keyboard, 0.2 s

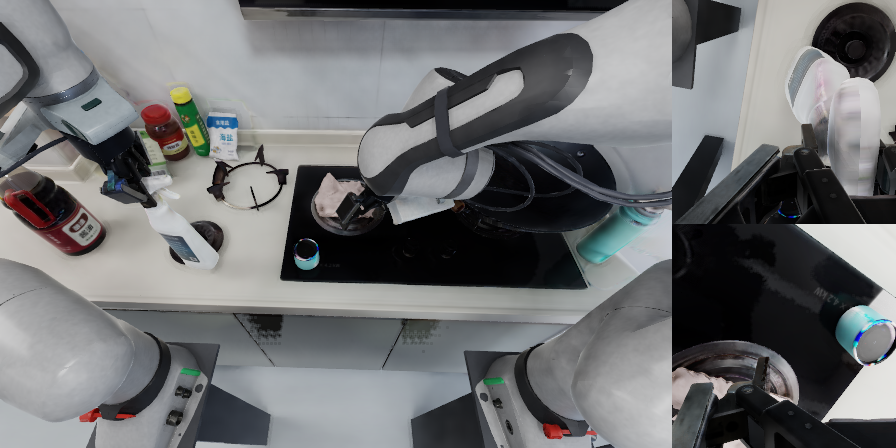R 44 542 402, -34 94 -1, -81 -30 -50, 87. L -334 404 363, 1 100 3, -19 -3 98, 33. Camera 687, -1 81 59, 100 1 0

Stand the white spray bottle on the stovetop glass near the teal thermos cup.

L> d44 f2 w6 x33
